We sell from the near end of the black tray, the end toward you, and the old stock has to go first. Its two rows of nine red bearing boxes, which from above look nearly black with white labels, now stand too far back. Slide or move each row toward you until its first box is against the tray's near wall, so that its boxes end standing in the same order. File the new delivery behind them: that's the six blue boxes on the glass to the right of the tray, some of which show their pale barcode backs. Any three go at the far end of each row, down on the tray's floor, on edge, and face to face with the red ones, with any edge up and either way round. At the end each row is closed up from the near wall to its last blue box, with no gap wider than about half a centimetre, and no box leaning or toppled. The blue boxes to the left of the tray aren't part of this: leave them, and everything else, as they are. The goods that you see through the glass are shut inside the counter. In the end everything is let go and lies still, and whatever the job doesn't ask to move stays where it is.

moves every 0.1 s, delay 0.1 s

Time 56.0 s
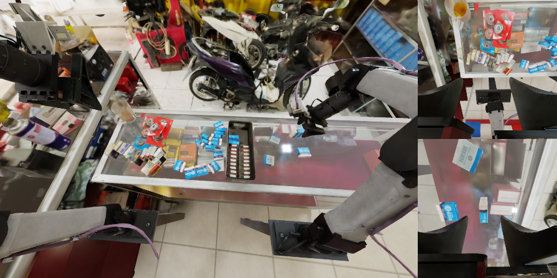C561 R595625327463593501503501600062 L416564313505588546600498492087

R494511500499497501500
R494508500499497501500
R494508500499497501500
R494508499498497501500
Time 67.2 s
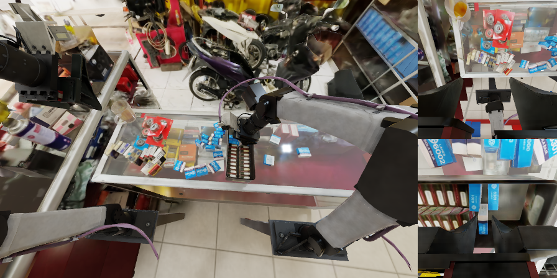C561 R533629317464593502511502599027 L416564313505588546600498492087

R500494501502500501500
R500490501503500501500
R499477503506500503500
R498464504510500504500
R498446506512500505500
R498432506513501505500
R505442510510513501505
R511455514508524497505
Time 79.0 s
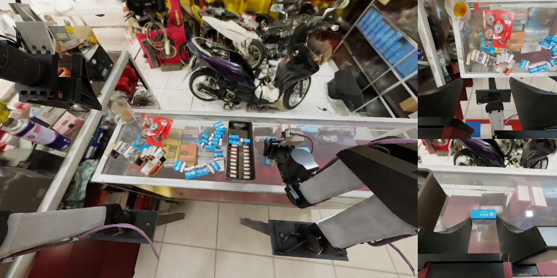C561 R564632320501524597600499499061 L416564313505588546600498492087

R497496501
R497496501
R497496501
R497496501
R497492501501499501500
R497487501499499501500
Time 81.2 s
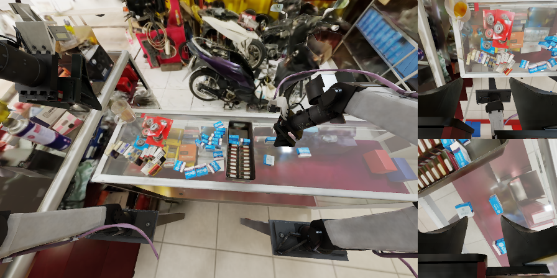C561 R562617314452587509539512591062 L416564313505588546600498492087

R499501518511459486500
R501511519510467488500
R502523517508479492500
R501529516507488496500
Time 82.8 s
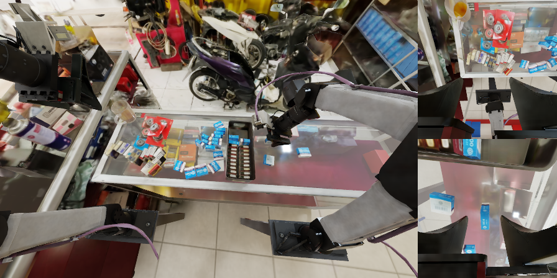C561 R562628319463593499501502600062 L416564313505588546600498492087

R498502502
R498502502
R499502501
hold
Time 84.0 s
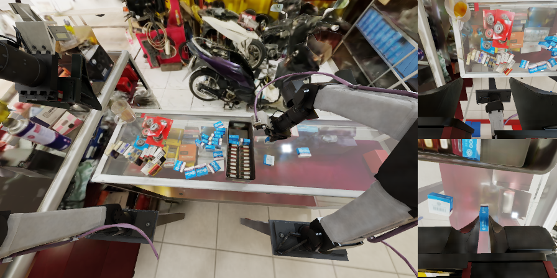C561 R562629319463593499500502600016 L416564313505588546600498492087

R500500500500500500486
R500495500
R500490500
R500475501
R500460502
R490444512505501500490
R481434517508502500490
R464436518508505501490
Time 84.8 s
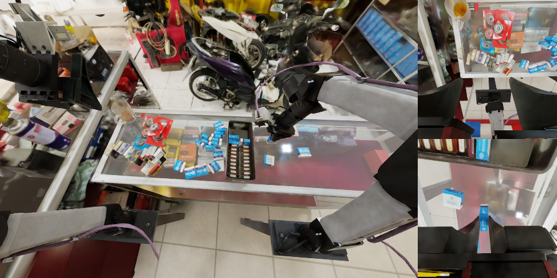C561 R560618318464593493498507600016 L416564313505588546600498492087

R453443517507508501490
R447450514505511501490
R446458512502512501490
R456477510500513500490
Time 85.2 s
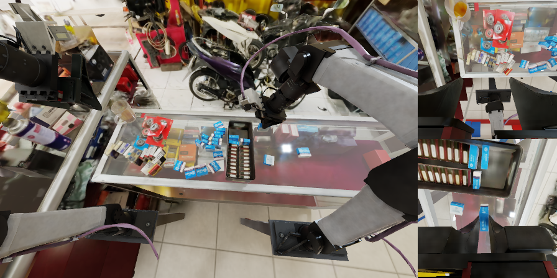C561 R542603322464593500501501600016 L416564313505588546600498492087

R466491509500512500490
R483509506500510500490
R493519506501508500490
R501520501499506500490
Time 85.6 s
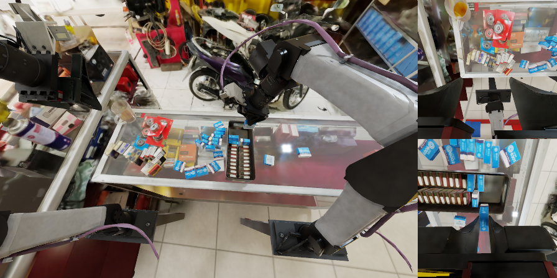C561 R533606325463593503508500600016 L416564313505588546600498492087

R503516496498504499490
R501505499500503500490
hold
R500495500
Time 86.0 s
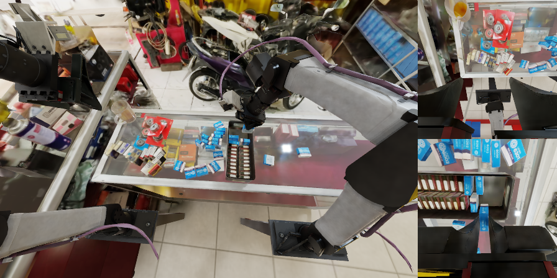C561 R534611324465594501509502600016 L416564313505588546600498492087

R500495500
R500495500
R500495500
R500494500
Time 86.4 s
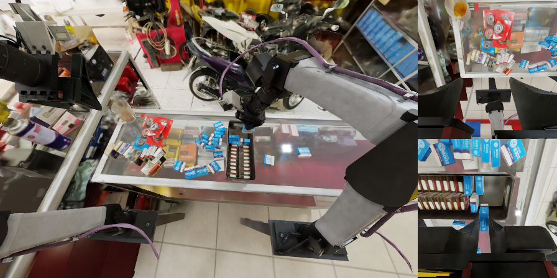C561 R534611324465594501510502599016 L416564313505588546600498492087

R500494500
R500494500
R500494500
R500494500
R500494501
R500495501
R500495501
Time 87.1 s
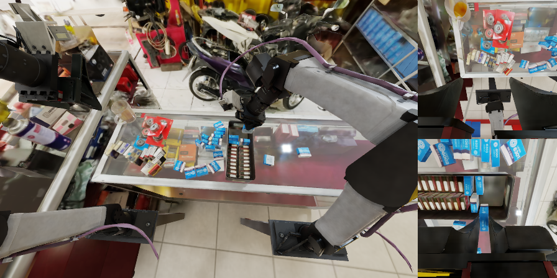C561 R534611324465594501511503599016 L416564313505588546600498492087

R500495501
R500495501
R500495501
R500495501
R500495501
R500495501
R500496501
R500497501
hold
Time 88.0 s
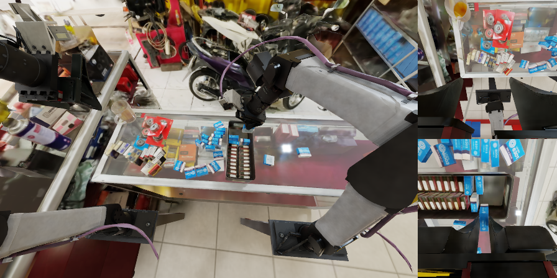C561 R534610324465593502511502599016 L416564313505588546600498492087

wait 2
R496507499499500501490
R492515498498499501490
R497528498494500501490
R503539498490501501490
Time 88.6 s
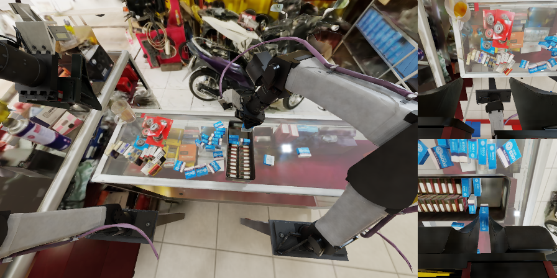C561 R533611325464593504511500599016 L416564313505588546600498492087

R503542500487501501490
R501544500484500502490
R501540496484500502490
R498530495487500503490
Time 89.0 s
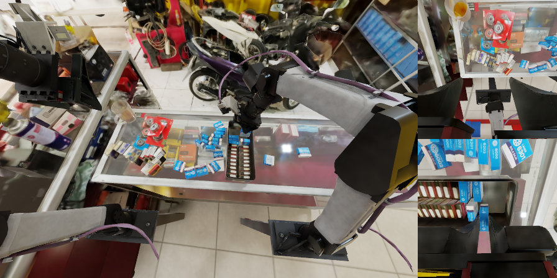C561 R533622324464593493512512598016 L416564313505588546600498492087

R493515486491498504490
R489507477493497504490
R491506473494497503490
R493504474495498502490
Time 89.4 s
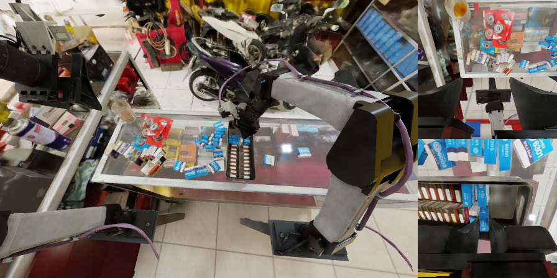C561 R532626319463592486511520597016 L416564313505588546600498492087

R494500484497499503490
R495500488496500502490
R497503491497500500490
R500504495499500499490
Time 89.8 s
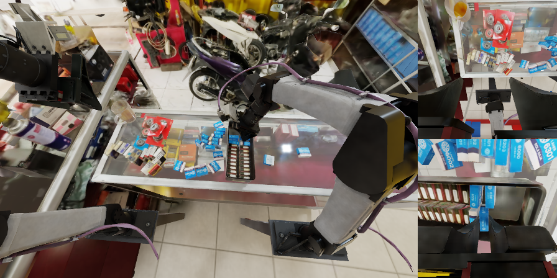C561 R532625318462592488511517598016 L416564313505588546600498492087

R500503501504500499490
R501502507508500498490
R502503507512500498490
R504505504513500497490
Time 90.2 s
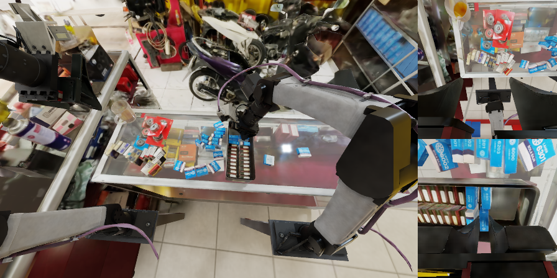C561 R531625322462593498511507599016 L416564313505588546600498492087

R505512497506500496490
R505519494500500496490
R504518494498500497490
R503514494497500498490
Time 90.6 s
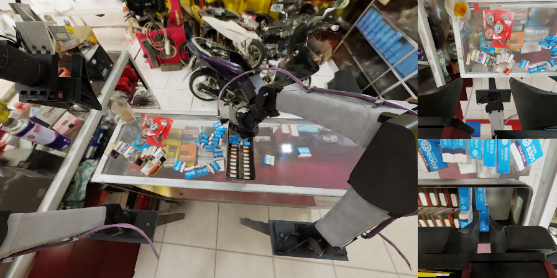C561 R532627322464593505511499599016 L416564313505588546600498492087

R502511495497500498490
R501509495497500498490
R501509495497500499490
R501509495497500499490
R501509495497499499490
R501509495497499499490
R501509495497500499490
R501509495497499499490
R501509495497499499490
R501509495497500499490
R501509495497499499490
R501509495497499499490
R501509495497499499490
R501509495497499499490
R501509495497499499490
R501509496
R500509496
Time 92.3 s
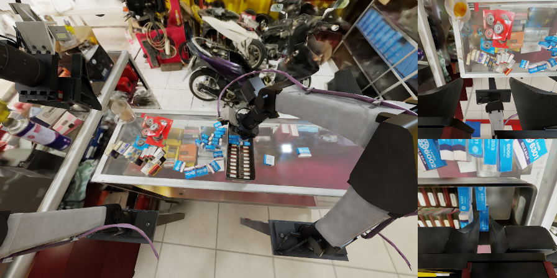C561 R533627321465593504511500599016 L416564313505588546600498492087

R500508497
R500508497
R500508497
R500508497
R500508497
R500507497
R500505497
R500505498
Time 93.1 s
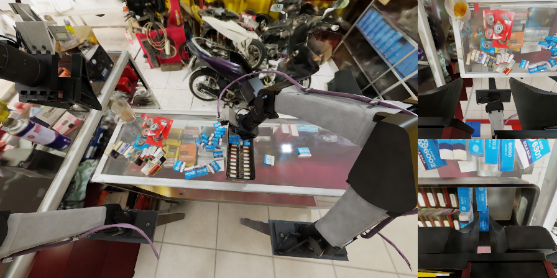C561 R533628321465594504511500599016 L416564313505588546600498492087

R500505497499500499514
R500505498499500499512
R500505497498500499510
R501503500
R501502500
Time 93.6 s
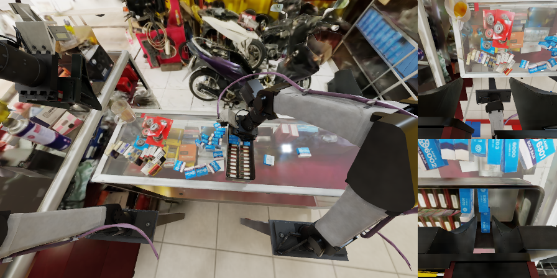C561 R532629321465594502511501599027 L416564313505588546600498492087

hold
R500496502501500501500
R500492502503500501500
R499479504506500503500
R499466504509500504500
R498449506512501505500
R498437506513501505500
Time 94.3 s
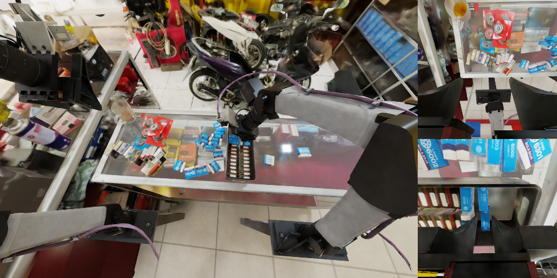C561 R532624321464593506511497599027 L416564313505588546600498492087

R512446504509510501506
R524456506507519496506
R540469504503529492511
R552477503501537489508
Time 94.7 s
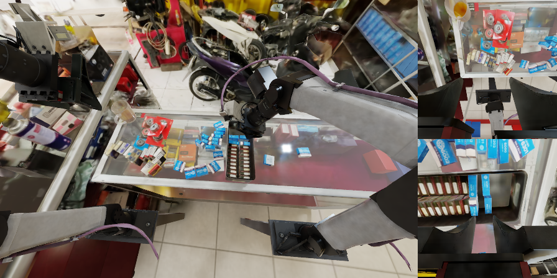C561 R537615317469594510521497598036 L416564313505588546600498492087

R560481503499542488512
R562483500497544487508
R563485498496544488512
R562485500496544488508
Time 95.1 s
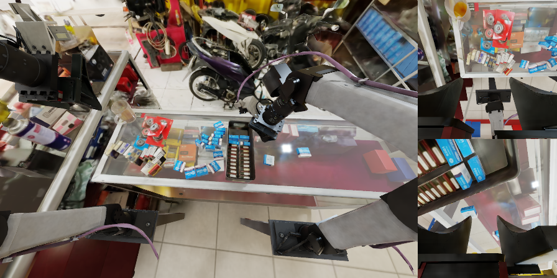C561 R556614314487599509557500582051 L416564313505588546600498492087

R561485502496543489512
R561488502495543490508
R561493500492542492512
R561495499491542493508
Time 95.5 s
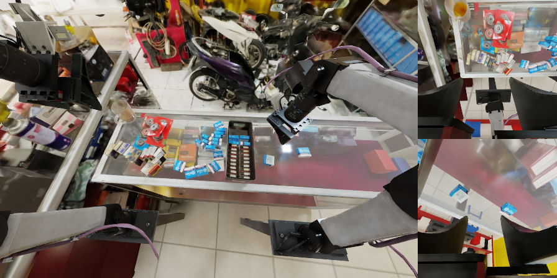C561 R575612310499600499586502550066 L416564313505588546600498492087

R558495500491539494511
R556495500492537495507
R546500502495530496508
R538506503497525496500
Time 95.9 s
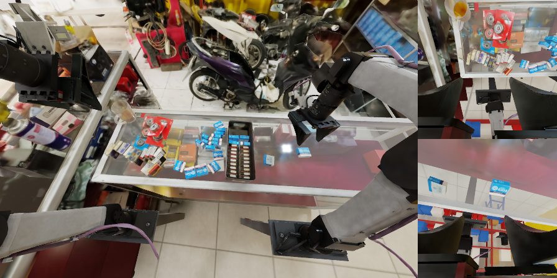C561 R592612307499599484599503513078 L416564313505588546600498492087

R523517504499515497500
R513526505501509497500
R508525503501504497500
R505521497498503498500
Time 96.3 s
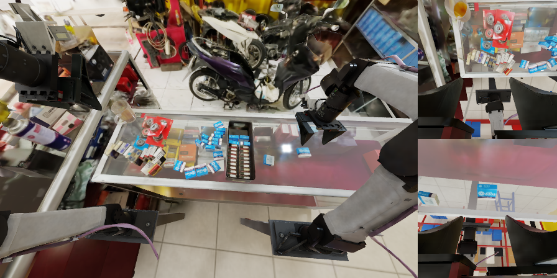C561 R596619308498599484600502503080 L416564313505588546600498492087

R506512498499503498500
R506505499500503498500
R506502500500502498500
R506501500500502498500
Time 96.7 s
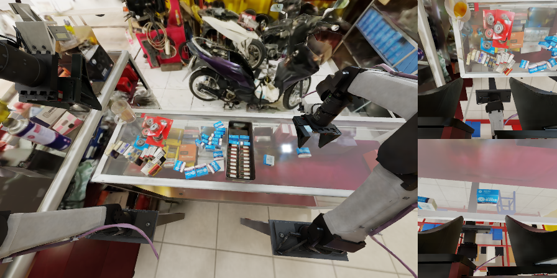C561 R596622308498598482600503502080 L416564313505588546600498492087

R506501500500502498500
R506501501500502498500
R506501501501502498500
R507501501501502498500
R506501500500502498500
R506501500500502498500
R506501500500502498500
R506501501500502498500
R506501501501502498500
R506501501501502498500
R506500500
R506500499
R506500499
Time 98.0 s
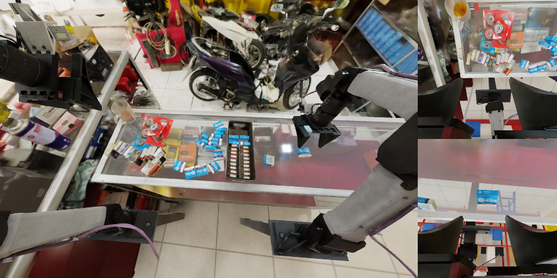C561 R596622308498598482600502502080 L416564313505588546600498492087

R506500500
R506500500
R506500500
R506500500
R506499500
R506500500
R504499500
R503499500
R503499500
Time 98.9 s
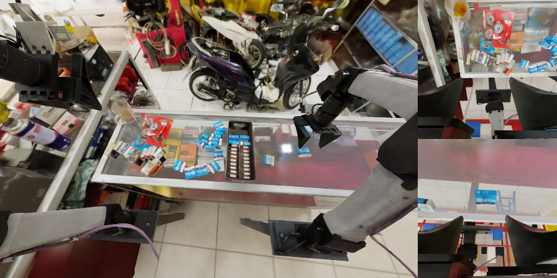C561 R597622308498598482600502501080 L416564313505588546600498492087

R503504500
R503508499
R503518497498501499500
R503526496497502499500
R503532495497502499500
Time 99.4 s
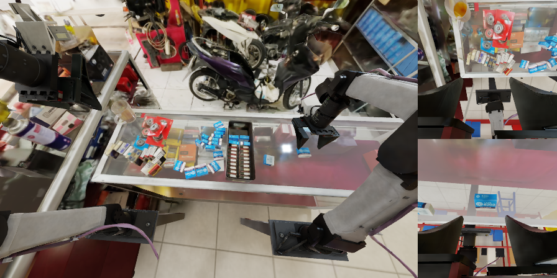C561 R597627308499599483600502501080 L416564313505588546600498492087

R503533494497501500500
R503525495
R503518497
R503509498
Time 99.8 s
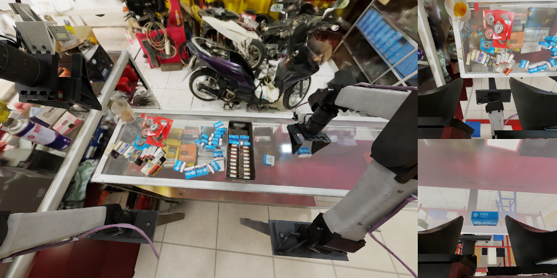C561 R597635307499598481600501500080 L416564313505588546600498492087

R503509498
R503506501500500500500
R504504504502500499500
R504504504502500499460
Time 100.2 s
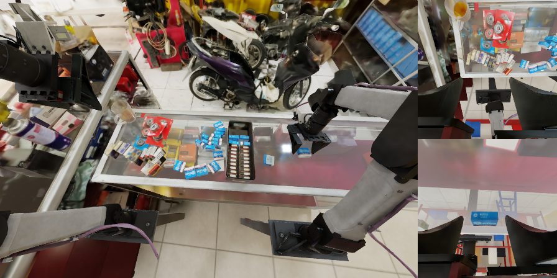C561 R597635307499598481600501500080 L416564313505588546600498492087

R504504503501500500460
R502503502501500501462
R502503501501500501481
R502503501501500501482
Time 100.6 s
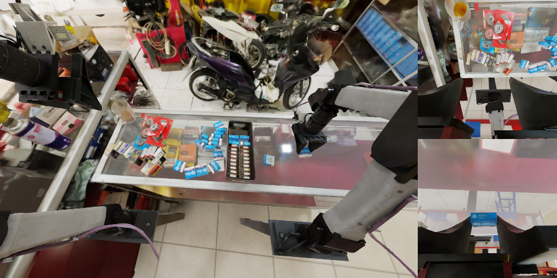C561 R598636307500598482600500500044 L416564313505588546600498492087

R502503501500500501482
R501499501502500501490
R502494501503500501490
R501481501507500501490
R502468501511500501490
R496456505521500500490
R490449510530499500490
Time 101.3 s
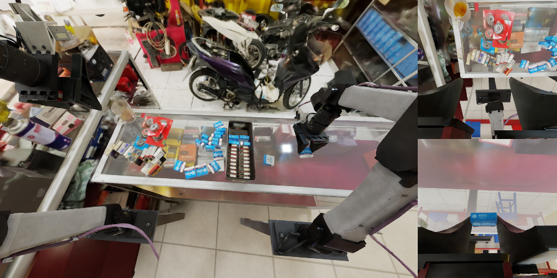C561 R598631307500599489600499499044 L416564313505588546600498492087

R478458512535499501490
R469472512537499502490
R461483509536499503490
R458486506535499503490
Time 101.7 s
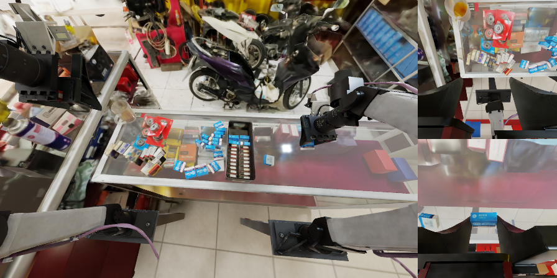C561 R592623312503595532600497500044 L416564313505588546600498492087

R459486506535500503490
R460486506536500504490
R462487505535501504490
R464489504534502503490
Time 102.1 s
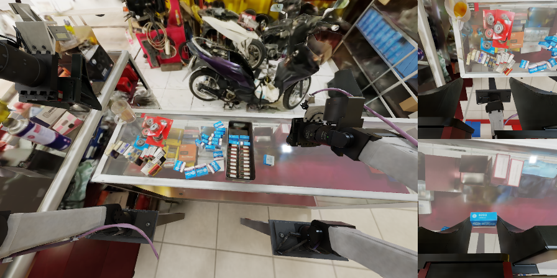C561 R578620317499571570600499503044 L416564313505588546600498492087

R467491504534503503490
R471493504533504502490
R477499502528505502490
R482505501524505501490
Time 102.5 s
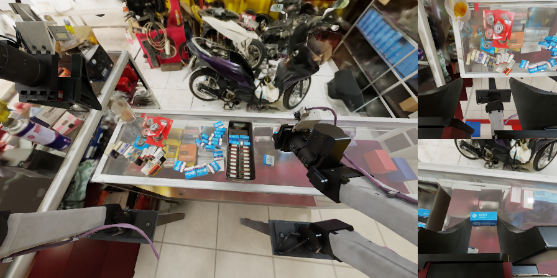C561 R565616321495533594600500505044 L416564313505588546600498492087

R493525498512506500490
R501538496502505499490
R505537497498505498490
R503527498499503499490
